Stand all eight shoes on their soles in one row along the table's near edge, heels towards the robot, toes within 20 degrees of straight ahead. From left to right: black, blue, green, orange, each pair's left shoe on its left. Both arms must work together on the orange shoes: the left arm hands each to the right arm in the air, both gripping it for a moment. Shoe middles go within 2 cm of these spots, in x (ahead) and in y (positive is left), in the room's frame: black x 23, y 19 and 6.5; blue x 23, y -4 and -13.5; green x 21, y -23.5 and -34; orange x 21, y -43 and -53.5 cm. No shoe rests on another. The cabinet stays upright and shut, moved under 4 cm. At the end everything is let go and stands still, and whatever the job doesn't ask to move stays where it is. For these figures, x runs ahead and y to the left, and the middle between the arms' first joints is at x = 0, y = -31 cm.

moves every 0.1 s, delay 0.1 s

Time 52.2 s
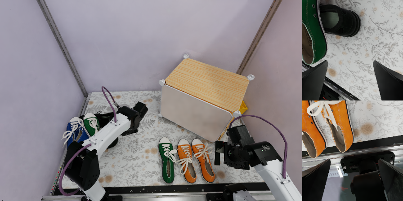C548 R584684313502594533599504484086 L452683354447577537582534546082

L437465523502494513500
L447469522502495512500
L462475519502497510500
L472480518502498508500
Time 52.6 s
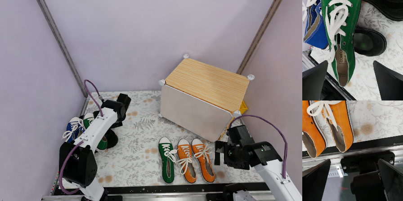C548 R584684313502594533599504484086 L432677358436571531573543553082

L483485513501500506500
L490487510502501504500
L494488508502501503500
L495488508503500502500
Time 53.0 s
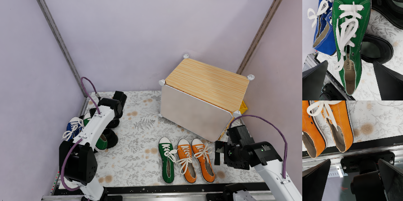C548 R584684313502594533599504484086 L428676360433568529571546553082

L495488507503500502500
L495488507503500502500
L496490506503500502500
L497494504
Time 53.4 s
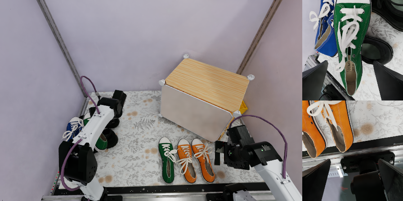C548 R584684313502594533599504484086 L427674361432567531570546554082

L499498502
hold
hold
hold
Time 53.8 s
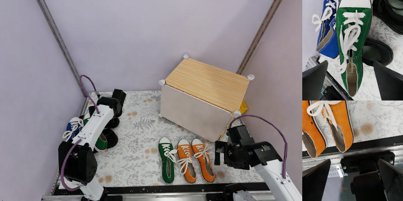C548 R584684313502594533599504484086 L427673362432566531570547554082

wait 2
L494511500498500497500
L488522500496501496500
L483534497495501495500
L484547491493501494500
L490546489494503494500
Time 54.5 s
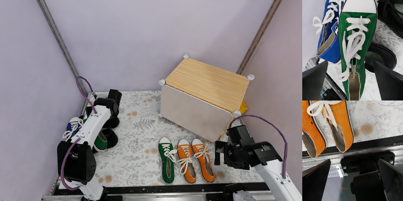C548 R584684313502594533599504484086 L421677362431566529569548555082

L493538492498503494500
L496529494500503495500
L497523494502503495500
L500514495502503496500
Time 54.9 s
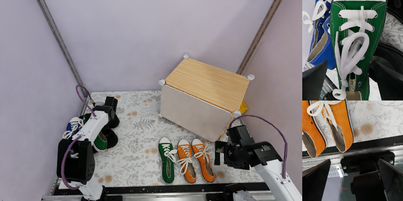C548 R584684313502594533599504484086 L416688360432569525569550552082

L502507495502502496500
L504503496501502497495
L503504494500502497495
L503504493499502497487
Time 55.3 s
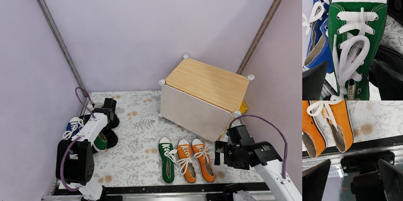C548 R584684313502594533599504484086 L416690360432568526570548553079

L503504492499501497490
L502504491499501497493
L502503491
L502503491
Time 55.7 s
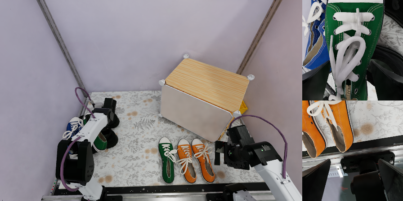C548 R584684313502594533599504484086 L416690361433569528570547553071

L502503491
L501503493498500499460
L501503494
L500503495
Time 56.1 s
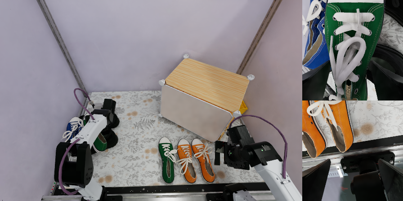C548 R584684313502594533599504484086 L416690360434570529571546553071

L500502495
L500502496
L500502496
L500502496
L500502497
L500502497
L500502497
L500502498
L500502498
L500502498
L500502498
L500502498
L500502498
L502490499
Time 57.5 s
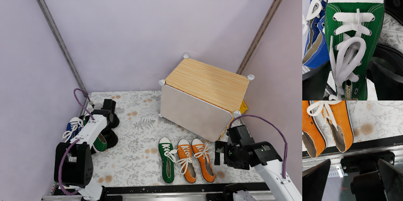C548 R584684313502594533599504484086 L416690359434570528571546553071

L504479499
L515465496500503499490
L527451499504506498490
L550457497513513495490
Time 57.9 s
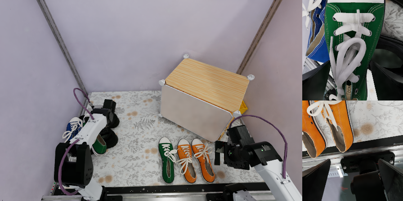C548 R584684313502594533599504484086 L418689354435573521572550549071

L570465494522519491490
L582480489525521488490
L584495484522521486490
L583510488518518484490
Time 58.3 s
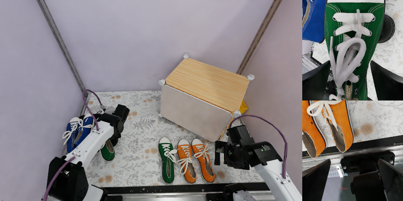C548 R584684313502594533599504484086 L438684346446575538583542536071

L584520490514515481490
L585525493512513478490
L589526495511512475490
L588528498509510474490
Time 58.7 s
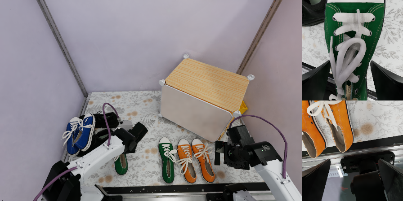C548 R584684313502594533599504484086 L458694334462579547592533520071

L588530498506510474490
L580528501504508476490
L574524503504507477490
L564514508505505479490
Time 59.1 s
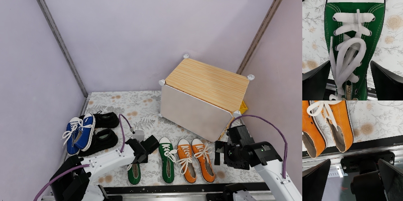C548 R584684313502594533599504484086 L476706327477585547597521509071

L556507512506504481490
L546500515508503484490
L538495517508503486490
L533492517509502488490
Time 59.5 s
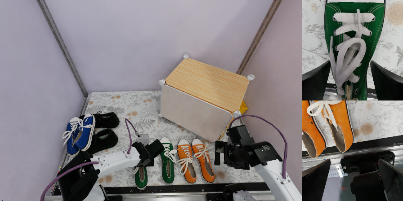C548 R584684313502594533599504484086 L484711326485588545599513507071

L530491517508502489490
L529491518508502489490
L529491517508503490490
L528491517508503490490
